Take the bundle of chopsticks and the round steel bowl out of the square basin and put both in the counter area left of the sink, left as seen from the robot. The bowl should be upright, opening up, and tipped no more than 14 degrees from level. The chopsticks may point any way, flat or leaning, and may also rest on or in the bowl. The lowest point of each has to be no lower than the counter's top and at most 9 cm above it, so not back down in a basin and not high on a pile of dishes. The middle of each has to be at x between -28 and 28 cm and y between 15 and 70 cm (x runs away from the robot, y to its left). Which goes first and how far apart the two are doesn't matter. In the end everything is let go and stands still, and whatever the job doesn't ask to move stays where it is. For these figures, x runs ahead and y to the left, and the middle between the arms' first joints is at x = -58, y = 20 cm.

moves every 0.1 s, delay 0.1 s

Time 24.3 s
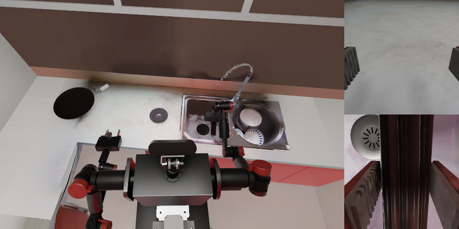C558 R576805421515597519598488484033e581769348 L398790396501535593600498500070e397780257

R471466495
R473475496
R485488497
R497497500
hold
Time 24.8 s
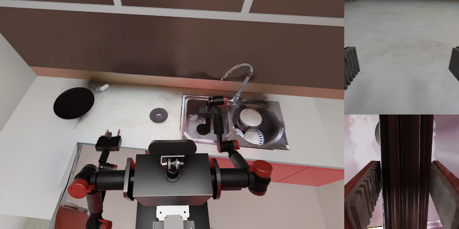C558 R564791418515597519598488485033e572762353 L398790396501535593600498500070e397780257

hold
R486503500e492499498
R450512501501501504490e473497493
R407520496501500507490e452493485
R381522485501499509490e442488478
R372518472502498509490e441485473
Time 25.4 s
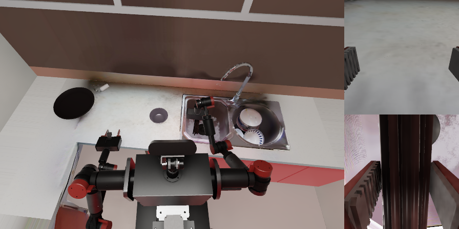C558 R537798417508598520598495482033e560760349 L398790396501535593600498500070e397780257

R389512466501498508490e451485474
R431506474500498505490e470489482
R473501489e488496492
R496500498
hold
